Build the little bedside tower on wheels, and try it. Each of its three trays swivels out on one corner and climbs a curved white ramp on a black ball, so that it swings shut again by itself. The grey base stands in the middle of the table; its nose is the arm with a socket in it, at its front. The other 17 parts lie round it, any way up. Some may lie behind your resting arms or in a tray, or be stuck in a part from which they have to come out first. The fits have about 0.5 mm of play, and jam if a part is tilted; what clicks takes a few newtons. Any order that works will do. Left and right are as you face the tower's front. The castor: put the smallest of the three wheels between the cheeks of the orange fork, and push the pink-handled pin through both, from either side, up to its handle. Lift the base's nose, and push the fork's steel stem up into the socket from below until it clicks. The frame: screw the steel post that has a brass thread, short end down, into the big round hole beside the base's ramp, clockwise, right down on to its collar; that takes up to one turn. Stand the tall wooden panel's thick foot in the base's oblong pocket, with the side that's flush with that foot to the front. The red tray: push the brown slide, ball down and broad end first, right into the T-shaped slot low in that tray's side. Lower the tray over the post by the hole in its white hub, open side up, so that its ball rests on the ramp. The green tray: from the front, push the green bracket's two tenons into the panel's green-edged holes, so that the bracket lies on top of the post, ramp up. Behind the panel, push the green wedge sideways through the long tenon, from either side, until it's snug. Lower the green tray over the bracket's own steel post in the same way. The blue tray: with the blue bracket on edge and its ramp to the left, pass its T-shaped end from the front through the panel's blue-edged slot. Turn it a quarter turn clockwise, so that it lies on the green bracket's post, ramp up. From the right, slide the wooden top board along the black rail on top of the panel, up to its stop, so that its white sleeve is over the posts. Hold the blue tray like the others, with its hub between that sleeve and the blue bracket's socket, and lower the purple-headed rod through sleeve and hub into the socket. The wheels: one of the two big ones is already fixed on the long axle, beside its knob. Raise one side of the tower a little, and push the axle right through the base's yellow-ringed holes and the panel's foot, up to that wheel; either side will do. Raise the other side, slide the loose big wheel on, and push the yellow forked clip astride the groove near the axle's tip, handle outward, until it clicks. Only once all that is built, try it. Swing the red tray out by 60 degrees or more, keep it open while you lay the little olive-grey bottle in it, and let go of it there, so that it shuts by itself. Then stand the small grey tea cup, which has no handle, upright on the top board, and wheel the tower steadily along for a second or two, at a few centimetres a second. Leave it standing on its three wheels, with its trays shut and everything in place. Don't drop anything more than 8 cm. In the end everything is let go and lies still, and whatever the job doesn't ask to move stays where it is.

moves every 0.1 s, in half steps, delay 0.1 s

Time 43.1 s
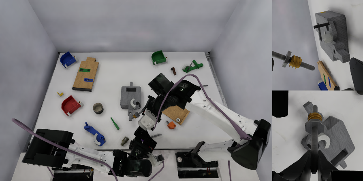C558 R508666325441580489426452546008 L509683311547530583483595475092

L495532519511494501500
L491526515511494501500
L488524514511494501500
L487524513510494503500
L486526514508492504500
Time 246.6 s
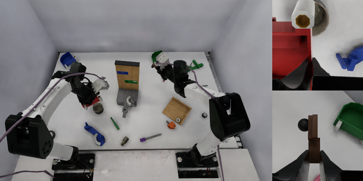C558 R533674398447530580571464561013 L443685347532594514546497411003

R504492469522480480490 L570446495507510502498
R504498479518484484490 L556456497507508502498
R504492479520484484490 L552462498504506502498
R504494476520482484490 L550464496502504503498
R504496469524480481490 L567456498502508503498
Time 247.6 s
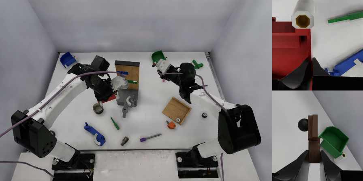C558 R533663391437519575552439559013 L468672346535593513530502405003

R501502476519486485490 L553470499502506503498
R500504474520486484490 L553468499501506504498
R502502468524484481490 L567462501504510505498
R497496461531480478490 L553470499504508502498
R494492457537478476490 L523484500
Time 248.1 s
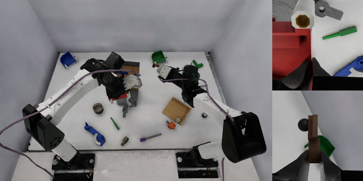C558 R533657386432514572542427554013 L482666345536593511520504402003

R484502454537476473490 L496494501501496504498
R476510453539474472490 L489494506501494504498
R461522454538470470490 L493494508502494503498
R451534454538468470490 L495494509502494503498
R436544451538464470490 L496492511504496502498
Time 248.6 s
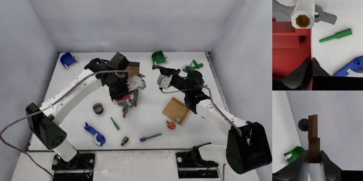C558 R531652379426508566527412540013 L484666343536593510518503402003

R432550449538464470490 L496494511
R432554446539464472490 L496492511
R432560446537464473490 L496492511
R434566442537464473490 L496492511
R441564442534466476490 L496492511
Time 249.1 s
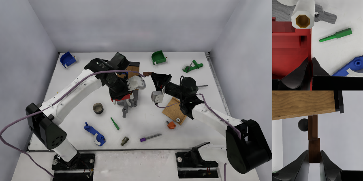C558 R518655369413505549504402518013 L484666343535593510519503402003

R458554454528474481490 L496492511
R465550459523478484490 L497494510
R470550465519482488490 L499496508
R470554465514484489490 L497500505
R472556468510486490490 L498502504
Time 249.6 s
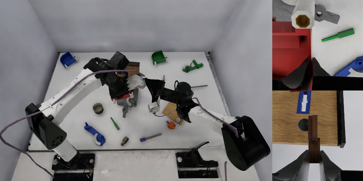C558 R511657362407504537495400499013 L483664344535593512519505402003

R479552473507488489490 L498502504
R480550478505490491490
R481552482501492492490
R479554483497494492490
R480556485494496492490
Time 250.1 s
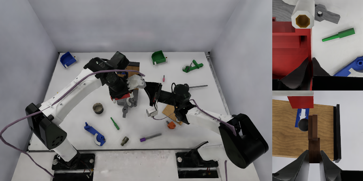C558 R507657359405503532493401491013 L483664344535593512519505402003

R484554487494498492490
R491552492494500492490
R498552497492502493490
R502554499492502493490
R503554500492502493490
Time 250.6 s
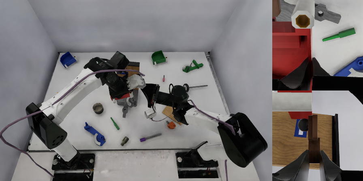C558 R504657356404503529493401489013 L483665345534593512520505402003

R502554499491502492490
R502554499491502492490
R502554499491502492490
R502554499491502492490
R502554499491502492490
R502554499489502493490
R502554499489502493490
R502548499491502492490
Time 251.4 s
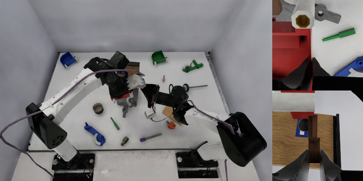C558 R504659356404504529493401490013 L483665345534593512520505402003

R500534500493502495490
R500532500495502497490
R502532499493502495490
R502532499493500495490
R500532497493500495490
R500532497493500495490
R500532497493500495490
R500532497493500495490
R500532497493500495490
R500532500493500495490
R500526500
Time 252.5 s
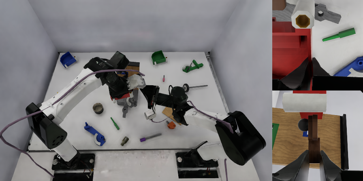C558 R504662356405506529491401491013 L483665345534593512520505402003

R500512500
R500504500
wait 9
R495504497
R489506493500498500490
R485508491
R485508491502496499490
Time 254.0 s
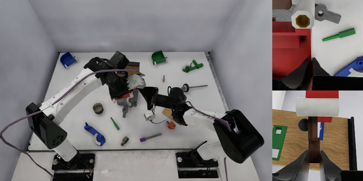C558 R504664356405508529490401493013 L483665345534593512520505402003

R492498496
R496492498
R496490498
R496490498
R496490498
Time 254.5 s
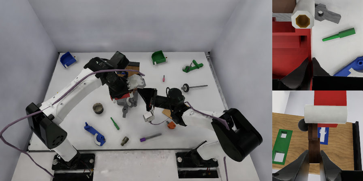C558 R502666355404510528488401494013 L483665345534593512520505402003

R496490498
R496490498
R497490500
R497490500
R498490501
R498492501
R498492501
R498492501
R498492501
R498492501
R498492501
R498492501
R498492501
R498494501
R498494501
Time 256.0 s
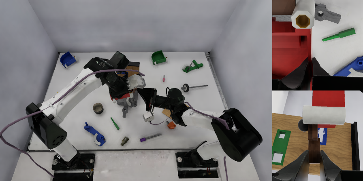C558 R502666355404509528489401493013 L483665345534593512520505402003

R500494500
R500494500
R500494500
R500494500
R500494500
R500494500
R500494500
R500496500
R500494500
R500496500
R500494500
R500496500
R500494500
R500494503
R500492503
R500492503
R500492503
R500494503
R500494500
R500494500
R500496500
R500496500
R500496500
R500496500
R500496500
R500496500
R500496500
R500496500
R500496500
R500496500
R500496500
R500496500
R500494503
R500492503
R500492503
R500492503
R498494501
R500496500
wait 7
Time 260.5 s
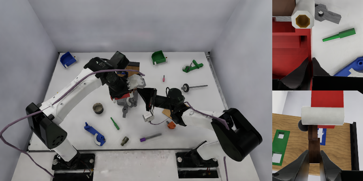C558 R502666355404509528489401493013 L483665345535593512520505402003

hold
hold
hold
hold
hold
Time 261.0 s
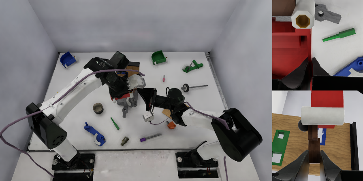C558 R502665355404509528489401493013 L483665345535593512520505402003

hold
hold
R497496500501502502490
R496496498
R497496500
R497496500
R497498500
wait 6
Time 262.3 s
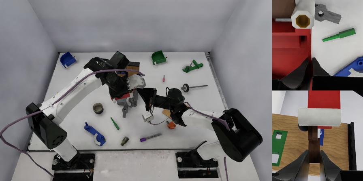C558 R502665355404508528489401492013 L483665345535593512520505402003

hold
hold
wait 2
R499504498500502503490
R496504498500504503490
R496506498
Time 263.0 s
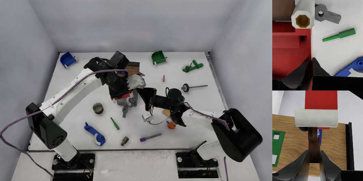C558 R501663355404506528491401490013 L483665345535593512520505402003

R500514500
R502518499
R502520499
R502520499495502497490
R502522499495502497490
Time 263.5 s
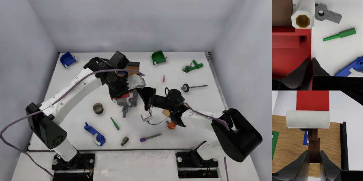C558 R501662355405504530492401489013 L483665345534593512520505402003

R502522499495502497490
R503522498495502497490
R503522498495500497490
R503522498495500497490
R503522498495500497490
R503522498495500497490
R503522498495500497490
R503528498495500497490
R505534496495500497490
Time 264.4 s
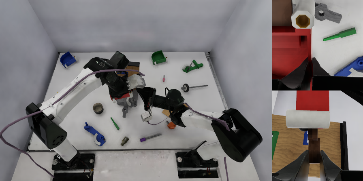C558 R501662355405504530492401489013 L483665345534593512520505402003

R503534498495500497490
R502530499495500497490
R503524500
R501514502
R501506502
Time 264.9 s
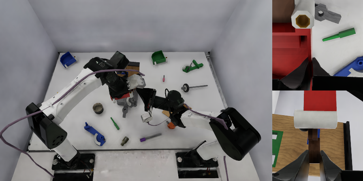C558 R501664355405505530492401489013 L483665345535593512520505402003

R501506502
R501506502
R501506502
R501506502
R501504502
R498504501
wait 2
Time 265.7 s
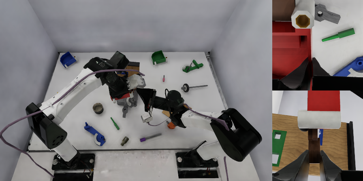C558 R501665354405506531490401491013 L483665345535593511520504402003

hold
hold
hold
hold
hold
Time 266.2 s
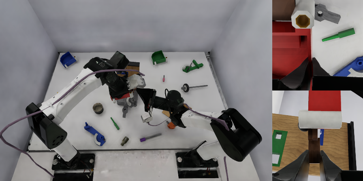C558 R501665354405507531490401492013 L483665345535593511520505402003

hold
R500496500
R500496500
R500496500
R500496500
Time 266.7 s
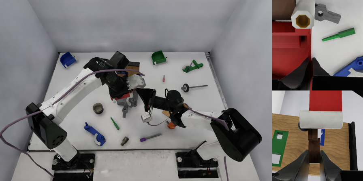C558 R501665355405507531490401492013 L483665345535593512520505402003

R500496500
R500494500
R500492503
R500492503
R500492500
R500498500
R502500499
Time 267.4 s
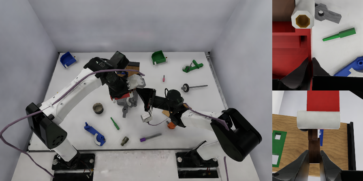C558 R501665355405507530490401492013 L483665345534593512520505402003

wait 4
R499502498
R494502499
R492502499
R489504499
R489502499
R492502499
R492502499
R492502499
R492502499
R493502501
R494502499
R494502499
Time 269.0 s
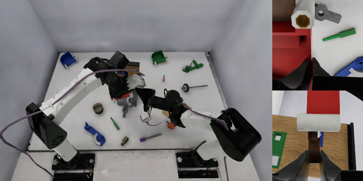C558 R500665354405507531490401492013 L483665345534593512520505402003

R496502501
R496502501
R497500500
R497500500
hold
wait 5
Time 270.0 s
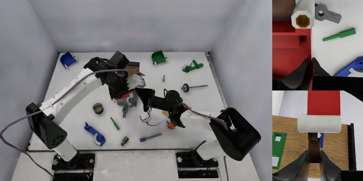C558 R500665354405507531490401492013 L483665345534593512520505402003

hold
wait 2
R496502498 L503500500
R493502495500498500490 L507498502500502497498
R491502495 L508498504502502496498
R488502491500498497490 L511496504503502495498
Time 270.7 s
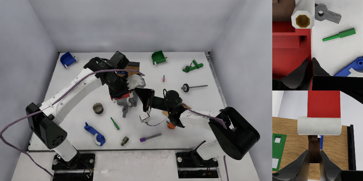C558 R499665354405506530490401491013 L483665345535593512520505402003

R488502491499494496490 L513496507503502495498
R488502494499492496490 L515494509505502493498
R487504493499490498490 L516494510505502493498
R487506490498490501490 L516492510507502492498
R486508486500492503490 L517492509505502491498
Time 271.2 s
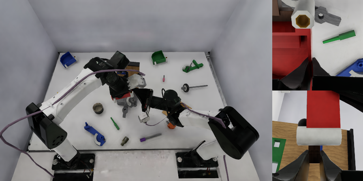C558 R497665354404507529490401492013 L484664345536593512520505402003

R486508483498494504490 L519492511505502491498
R486508483498496501490 L519492511505502491498
R488508481499500498490 L519492511505502491498
R488506481 L519492511505502491498
R488506481499496496490 L520492510505504491498
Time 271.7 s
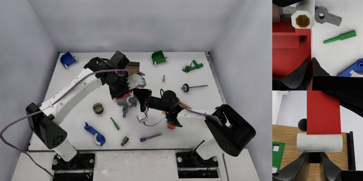C558 R496665354404506529492401491013 L484664345535593512520506402003

R488506481499492493490 L523490510504504489498
R486504483499490493490 L523490510506504488498
R486506483499488496490 L523490510506504488498
R489508483499488498490 L525490509506504488498
R488506481499490498490 L526490507504504486498
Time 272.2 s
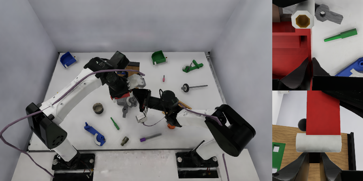C558 R495665354405506530491401491013 L483665345534593513520506402003

R490506480499492498490 L525490509504504486498
R491506482499492498490 L521492507503504490498
R493506485499494498490 L517494505501502492498
R496506488499496498490 L510496503501502494498
R497504492 L506498501499500496498
R498504494500498500490 L502500499499500498498
R500504497500500500490 L498502497497500500498
R499504496 L498502497
R501504494 L498502497
R501504494 L499502496
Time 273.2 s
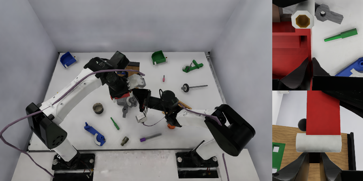C558 R495665354405506530491401491013 L483665345534593513520506402003

R501504494 L499502496
R501504494 L499502496
R502504496 L499502496
R502504496 L499502496
R502502496 L499502496
R502504496 L499502496
R502504496 L499500496
R502504496 L499500496
R502504496
R502504496
R502502496500500500518
R503502498500500500518
R502502499500500500516
R506506501
R506508501 L497500502
R506510501 L498500504
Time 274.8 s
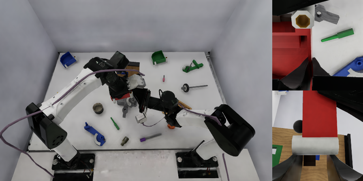C558 R494664354404505529492401490030 L483665344535593511520504402003

R506510501 L497500502
R506510501 L498500504
R506512501 L498500504
R506512501 L497500502
R506512501 L497500502
R506512501 L497500502
R506512501 L498500504
R506512501 L498500504
R506512501 L498500504
R506512501 L497500502
R506512501 L497500502
R506512501 L498500504
R504510502 L498500504
R504508502 L498500504
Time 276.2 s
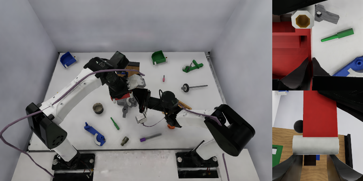C558 R494665353404505529492401490030 L483665344535593511520504402003

R501506502 L498500504
R501506502 L498500504
R501506502 L498500504
R501506502 L498500504
R501508502 L498500504
R501506502 L498500504
R501506502 L498500504
R500506500
R500506500
R501506502
R502506503
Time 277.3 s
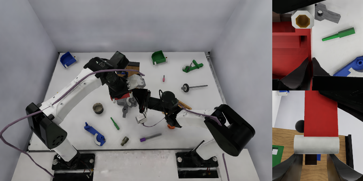C558 R494665353404505529492401490030 L483665345534593511520505402003

R501506502
R522506493498500497500
R543506484496498495500
R566510474489498496521
R578504469485498497521
R571520464469496496540 L505512509495486504498
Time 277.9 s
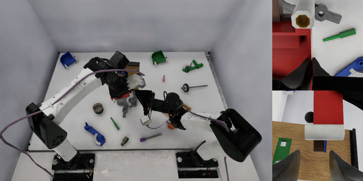C558 R501666351404507528490401493043 L483665345535593512520505402003

R557540463458494492540 L509522518492476506498
R535546470458494492535 L510524520491474507498
R529552475457496491515 L516526523491470507498
R527552479460498491500 L515516522494470505498
R529546482465500492500 L515510522497470505498
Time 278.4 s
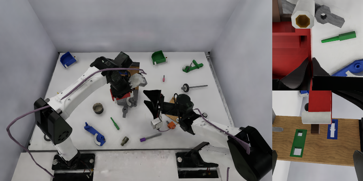C558 R511669345404513525489401509092 L484669348529595511529502404003

R526538485469500494500 L514508517495474504498
R519532488478498495500 L511506511497480502498
R511524491483498495500 L508508507497484502498
R505518493488498497500 L508510504497486502498
R503512495490500497500 L511512507497486502498
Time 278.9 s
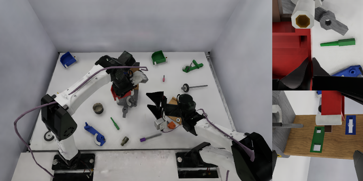C558 R514673343405519523486403521092 L485671350526596512540501408003

R503508498493500498500 L511518507495486504498
R504506499 L512518509495486504498
R504504499 L509510505498490501498
R503502500 L509502505500492500498
L507496502
